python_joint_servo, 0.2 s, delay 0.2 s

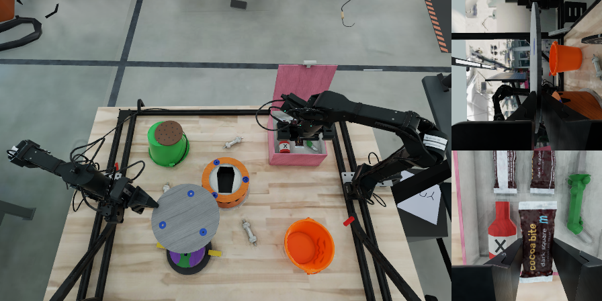R joints -32 85 66 -66 8 57, 167 -247 143, 18 0 -98, -1 -100 -1, 26. L joints -22 16 8 8 -3 90, -90 215 238, -34 -94 0, 0 0 -100, 4. Camera -254 5 919, 44 1 -90, -1 -100 -2
right.servo_j([-0.567, 1.481, 1.147, -1.145, 0.146, 0.988])
right.gripper.move(0.026)
left.servo_j([-0.383, 0.284, 0.141, 0.148, -0.048, 1.574])
left.gripper.move(0.004)

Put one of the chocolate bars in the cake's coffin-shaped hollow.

right.servo_j([-0.326, 1.646, 1.538, -1.330, 0.138, 1.247])
right.gripper.move(0.021)
left.gripper.move(0.000)
